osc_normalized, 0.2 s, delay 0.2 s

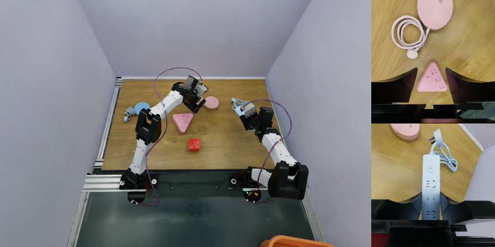R 328 -321 114, 78 15 -61, 42 -85 33, 42. L 434 -6 100, 33 -43 -84, -78 -63 2, 79. Camera -162 59 955, 49 -2 -87, -1 -100 1

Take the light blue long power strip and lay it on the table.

[-0.062, 0.044, -0.109, 0.172, 0.095, -0.010, 1.00, -0.011, -0.008, -0.002, 0.000, -0.003, -0.011, -0.90]
